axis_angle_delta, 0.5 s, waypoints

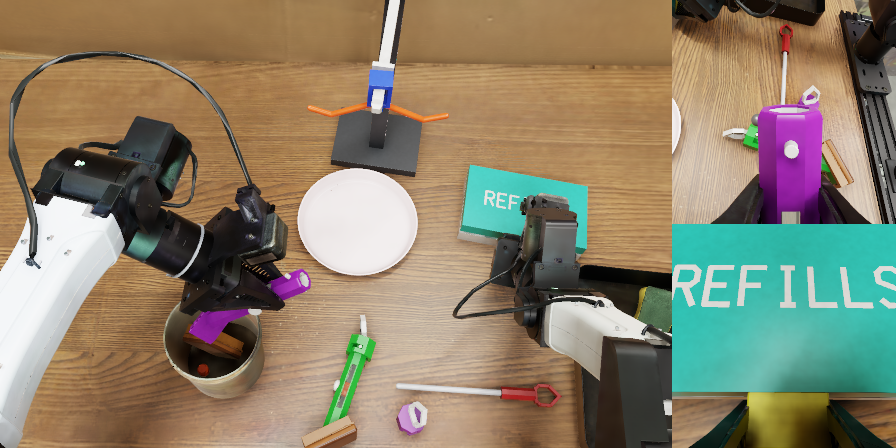R 385 -287 41, 67 -15 -73, -20 -98 2, 36. L 238 58 236, -15 -77 -62, -98 2 22, 24. Camera -2 -2 867, 46 -1 -89, 1 -100 1

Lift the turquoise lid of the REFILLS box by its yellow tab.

right position: 3.5 -0.5 7.1; rotation: 0.31 0.95 0.03 4.4; gripper: 3.5
left position: 0.0 0.0 0.0; rotation: 0.99 -0.13 -0.05 0.1; gripper: 0.0
